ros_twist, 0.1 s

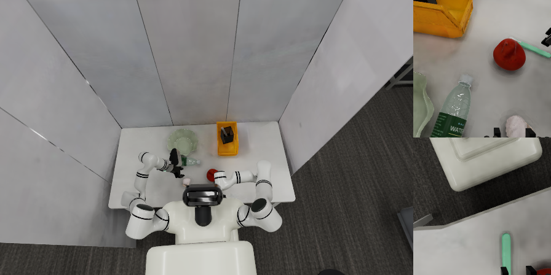R 235 -104 75, 16 -6 -98, 33 95 0, 27. L 315 133 133, 7 -41 -91, -99 -17 0, 37. Camera -120 -20 1400, 47 -1 -88, -4 -100 -1

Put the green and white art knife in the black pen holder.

right_twist: {linear: {x: -0.023, y: 0.002, z: -0.057}, angular: {x: 0.00, y: 0.00, z: 0.00}}
right_gripper: {position: 0.028}
left_twist: {linear: {x: 0.000, y: 0.000, z: 0.000}, angular: {x: 0.00, y: 0.00, z: 0.00}}
left_gripper: {position: 0.036}
